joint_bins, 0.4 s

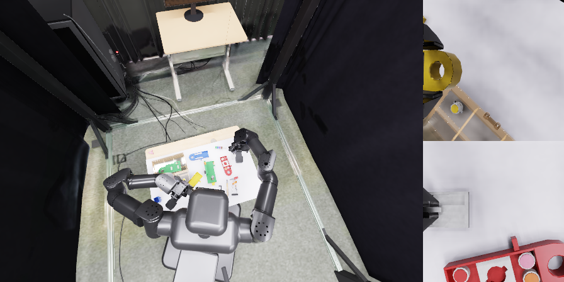R joints -77 -20 101 -44 44 -65 40, 507 -174 42, 0 0 -100, -15 99 0, 5. L joints -51 65 -80 -149 -45 -39 -81, 197 139 131, 18 -11 -98, 54 84 0, 52. Camera 66 -6 1294, 38 2 -92, 8 -100 2

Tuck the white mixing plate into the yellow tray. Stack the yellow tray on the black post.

128 128 128 128 128 128 128 0 124 112 130 133 141 147 111 26
